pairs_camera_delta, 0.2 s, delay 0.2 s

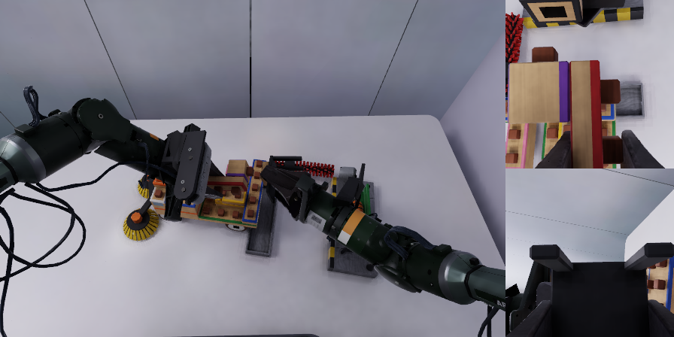R 35 21 533, -78 -46 42, 22 43 87, 51. L -64 30 556, 66 38 65, -11 90 -42, 27. Camera 704, 0 -55 -83

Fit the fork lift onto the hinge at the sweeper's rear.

R: position x=-5 y=+1 z=+2 rotation rx=+0.6 ry=-0.1 rz=-0.2 grip=-40 | L: position x=+5 y=+5 z=-8 rotation rx=+1.5 ry=+0.6 rz=+0.1 grip=-27
